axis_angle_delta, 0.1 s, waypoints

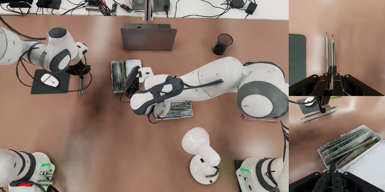R 422 116 36, 30 61 -74, 91 -43 1, 1. L 486 371 43, 0 1 -100, 15 -99 -1, 6. Camera -23 14 965, 39 0 -92, 3 -100 1

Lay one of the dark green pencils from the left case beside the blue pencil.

right position: -0.5 -0.5 -0.4; rotation: -0.49 0.75 0.44 1.3; gripper: 0.0
left position: 1.1 -0.1 -1.6; rotation: -0.53 -0.06 -0.85 1.4; gripper: 0.0
